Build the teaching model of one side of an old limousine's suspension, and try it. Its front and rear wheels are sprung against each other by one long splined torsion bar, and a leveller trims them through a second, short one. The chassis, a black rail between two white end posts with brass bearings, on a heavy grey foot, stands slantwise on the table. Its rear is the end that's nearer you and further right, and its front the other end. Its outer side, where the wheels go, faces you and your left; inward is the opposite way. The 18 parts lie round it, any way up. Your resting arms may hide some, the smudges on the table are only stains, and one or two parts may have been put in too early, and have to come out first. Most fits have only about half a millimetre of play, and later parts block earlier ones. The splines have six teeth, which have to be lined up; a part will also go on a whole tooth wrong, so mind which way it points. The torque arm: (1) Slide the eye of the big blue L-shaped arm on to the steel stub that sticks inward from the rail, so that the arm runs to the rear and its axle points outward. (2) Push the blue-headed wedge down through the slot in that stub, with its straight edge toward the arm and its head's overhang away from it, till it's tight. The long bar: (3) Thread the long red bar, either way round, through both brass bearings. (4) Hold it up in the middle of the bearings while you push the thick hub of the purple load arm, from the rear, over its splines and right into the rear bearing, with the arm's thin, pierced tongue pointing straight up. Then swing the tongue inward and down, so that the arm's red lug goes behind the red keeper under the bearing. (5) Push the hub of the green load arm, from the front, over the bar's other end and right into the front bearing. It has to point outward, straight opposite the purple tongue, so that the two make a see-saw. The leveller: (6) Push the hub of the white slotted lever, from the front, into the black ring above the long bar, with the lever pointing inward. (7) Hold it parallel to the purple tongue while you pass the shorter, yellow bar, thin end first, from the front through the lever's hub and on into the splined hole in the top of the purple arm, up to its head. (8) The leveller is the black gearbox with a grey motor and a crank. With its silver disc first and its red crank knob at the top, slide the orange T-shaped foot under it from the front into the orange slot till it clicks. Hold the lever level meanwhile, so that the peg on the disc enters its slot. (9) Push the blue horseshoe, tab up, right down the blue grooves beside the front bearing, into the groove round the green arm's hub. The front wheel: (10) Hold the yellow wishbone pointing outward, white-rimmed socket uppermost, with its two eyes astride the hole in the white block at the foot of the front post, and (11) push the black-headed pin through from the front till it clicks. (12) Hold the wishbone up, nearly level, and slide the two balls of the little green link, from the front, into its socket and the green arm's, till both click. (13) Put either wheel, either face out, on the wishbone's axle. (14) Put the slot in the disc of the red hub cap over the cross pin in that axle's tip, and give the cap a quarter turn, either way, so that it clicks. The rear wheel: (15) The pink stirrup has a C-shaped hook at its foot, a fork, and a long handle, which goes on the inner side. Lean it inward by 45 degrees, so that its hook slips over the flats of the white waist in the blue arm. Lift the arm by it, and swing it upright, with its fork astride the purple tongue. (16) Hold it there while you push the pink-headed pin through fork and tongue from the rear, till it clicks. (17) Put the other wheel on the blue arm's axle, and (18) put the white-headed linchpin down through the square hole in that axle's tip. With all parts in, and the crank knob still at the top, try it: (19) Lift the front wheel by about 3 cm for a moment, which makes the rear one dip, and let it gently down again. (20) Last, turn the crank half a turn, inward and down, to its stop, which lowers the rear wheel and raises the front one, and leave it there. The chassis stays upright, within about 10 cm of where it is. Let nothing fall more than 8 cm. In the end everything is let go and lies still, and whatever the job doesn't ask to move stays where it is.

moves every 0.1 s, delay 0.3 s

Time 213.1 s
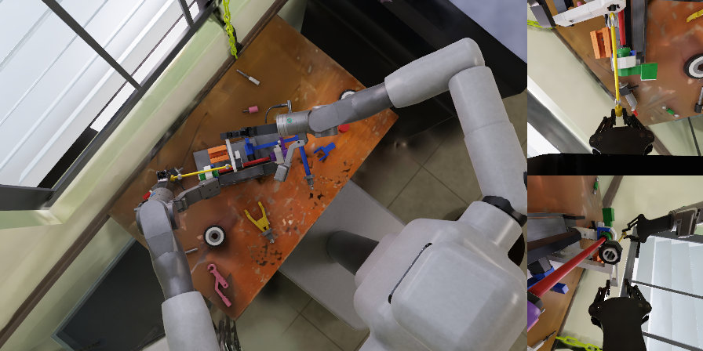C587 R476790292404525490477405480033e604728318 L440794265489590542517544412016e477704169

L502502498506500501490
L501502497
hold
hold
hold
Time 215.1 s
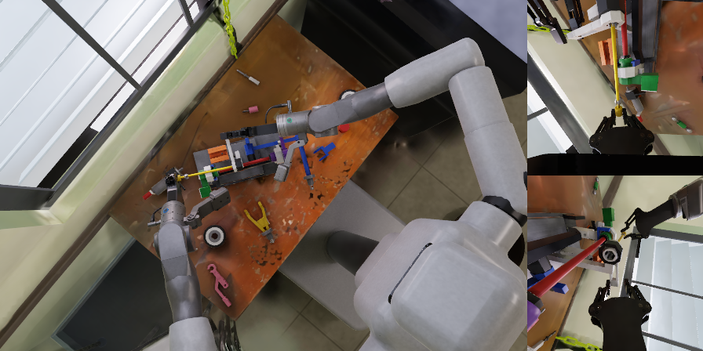C587 R476790292404525490477405480033e604728318 L445794265486581556516558420016e476706158

L505501501
L510501502
L513501503
L514500504
L514500504
L514500504
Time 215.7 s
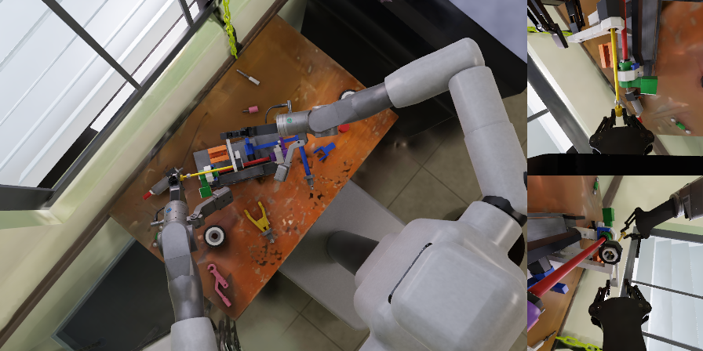C587 R476790292404525490477405480033e604728318 L447794266485581556516558420016e476705158

L512500503497500499490
L511500503494500498490
L509499504489501498490
L508499503485500497490
L510499504483501497490
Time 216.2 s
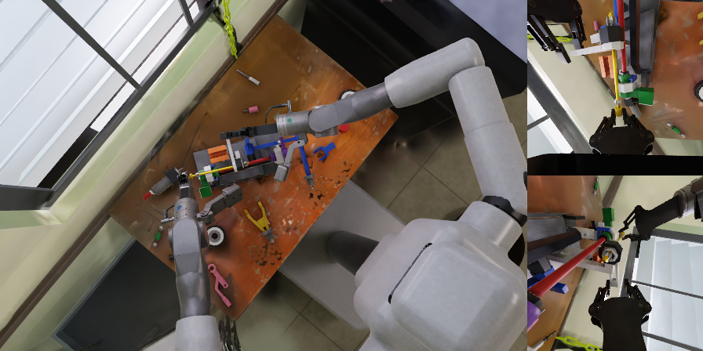C587 R476790292404525490477405480033e604728318 L453795266487584552517554418016e477704162

L510499504482501497490
L510499504484501497490
L509499504486500497490
L516500506492500498490
L522501508
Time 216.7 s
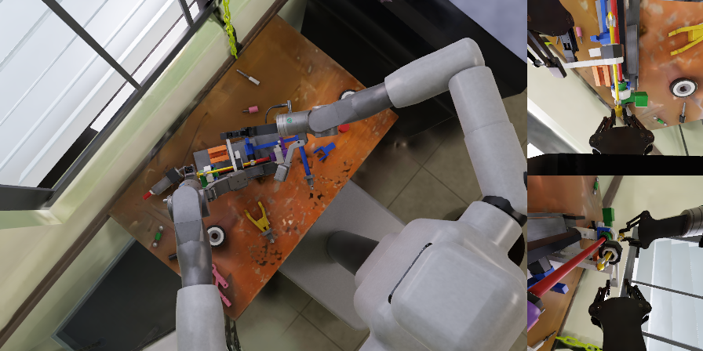C587 R476790292404525490477405480033e604728318 L458795267492597524520525405016e479700176

L518501504
L515499504
L514499505501500501490
L514499505
L512499504502501500490
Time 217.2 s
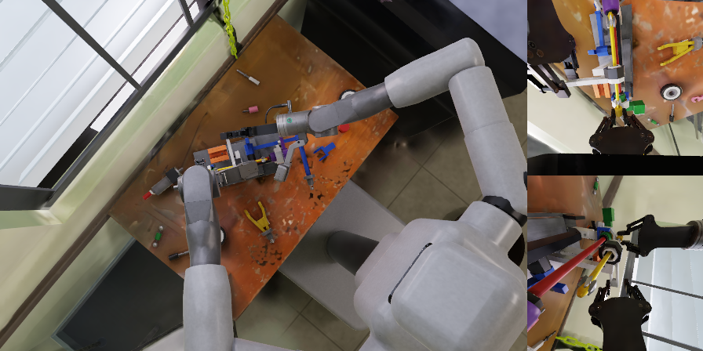C587 R476790292404525490477405480033e604728318 L465795268494598517521518404016e481700183

L508499504508501501490e494505484
L505499503514500503490
L507501501517500502490
L508501501518501502490
L508501501518500503490
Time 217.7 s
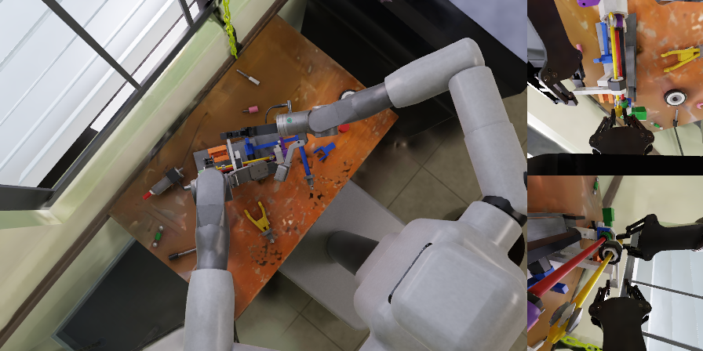C587 R476790292404525490477405480033e604728318 L469794271490595529519530407016e479701177

L510502501518500503490
L511502501516501502490
L512503501514502501490
L511504501508502500490
L510504500
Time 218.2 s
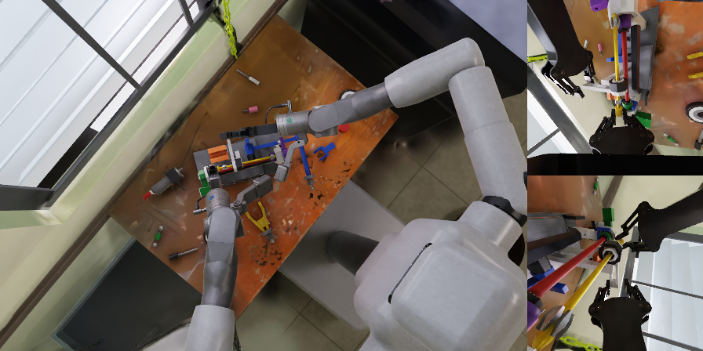C587 R476790292404525490477405480033e604728318 L470793271483580558516560422016e476705162

L506502501
L506502501
L506502501
L506502501
L506502501
L506502501
L506502501
L506502501
L506502501
L505502501
L505502501
L502502500502501498490
L499502499505501497490
L498502498504501497490
L493500498
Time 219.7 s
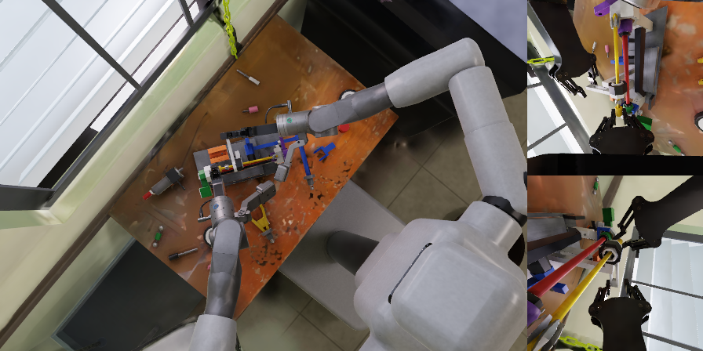C587 R476790292404525490477405480033e604728318 L471794271483575564515567427016e476708158

L494500499
L497500500
L500499500
L502499501
L504500501
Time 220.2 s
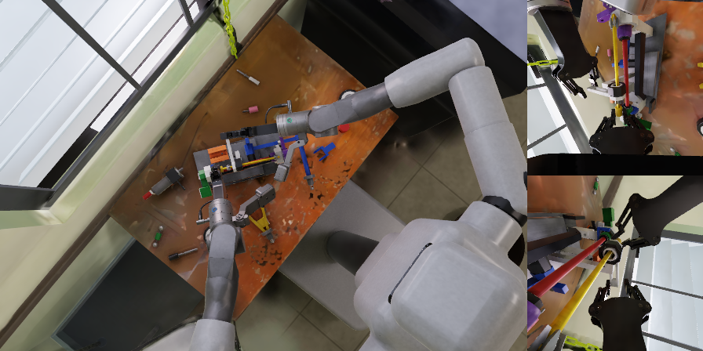C587 R476790292404525490477405480033e604728318 L472795271487573567516569429016e476710156

hold
hold
L498500500
L498500500
L498500500
